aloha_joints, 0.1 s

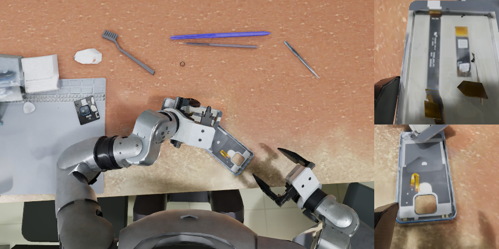R joints 34 -21 -31 -33 12 17 69, 142 -189 90, 59 61 -53, 71 -70 -1, 81. L joints -51 33 -55 -31 26 57 -70, 243 -9 83, 21 -43 -88, -89 29 -36, 74. Camera 139 -4 703, 15 1 -99, 2 -100 -1
[-0.883, 0.583, -0.964, -0.535, 0.450, 1.002, -1.220, 0.90, 0.595, -0.361, -0.549, -0.583, 0.202, 0.288, 1.204, 1.00]

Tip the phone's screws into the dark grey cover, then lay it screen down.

[-0.953, 0.565, -1.022, -0.520, 0.478, 1.022, -1.253, 0.73, 0.595, -0.361, -0.549, -0.583, 0.202, 0.288, 1.204, 1.00]
